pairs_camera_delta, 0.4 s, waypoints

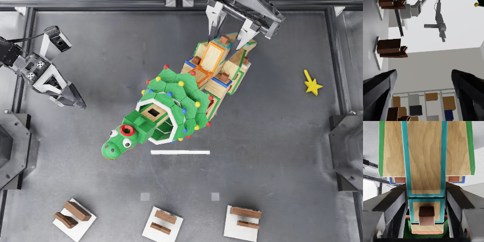R 74 -134 614, -37 75 55, 82 54 -19, 31. L -233 -46 723, 82 53 -22, -8 -27 -96, 56. Camera 806, 0 -29 -96

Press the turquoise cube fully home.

R: position x=-2 y=+1 z=-13 rotation rx=-0.9 ry=-2.2 rz=+0.5 grip=-31 | L: position x=+0 y=+1 z=+0 rotation rx=+0.4 ry=-0.4 rz=+0.2 grip=+1
